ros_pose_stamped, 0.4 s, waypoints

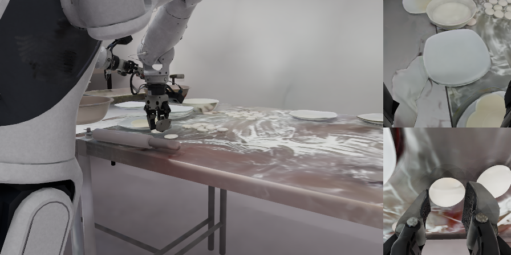R 393 5 24, 0 -1 -100, -1 -100 1, 37. L 553 239 198, 95 -15 -29, -17 -99 -4, 120. Camera -444 -743 257, 79 58 -20, 59 -81 0
right_pose: {position: {x: 0.3935, y: 0.0051, z: 0.0237}, orientation: {x: 1.000, y: -0.004, z: 0.002, w: 0.003}}
right_gripper: {position: 0.0371}
left_pose: {position: {x: 0.5535, y: 0.2391, z: 0.1976}, orientation: {x: 0.799, y: -0.079, z: 0.595, w: 0.036}}
left_gripper: {position: 0.1202}

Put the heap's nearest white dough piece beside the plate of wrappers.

right_pose: {position: {x: 0.3852, y: 0.0110, z: 0.0173}, orientation: {x: 1.000, y: -0.006, z: 0.001, w: 0.003}}
right_gripper: {position: 0.0345}
